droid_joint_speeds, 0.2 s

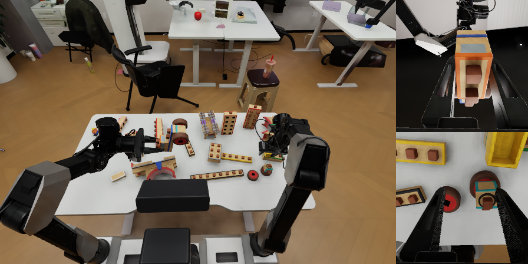R joints -13 113 -90 61 4 -4, 332 -395 103, 16 4 -99, -15 -99 -7, 51. L joints -20 97 -56 -21 -64 -157, 284 58 269, 6 -98 -20, 100 5 8, 31. Camera -86 -54 804, 62 -4 -78, -4 -100 1

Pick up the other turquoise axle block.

[-0.07, 0.02, -0.09, 0.32, -0.15, -0.24, 0.46, 0.00, 0.00, 0.00, 0.00, 0.00, 0.00, 1.00]
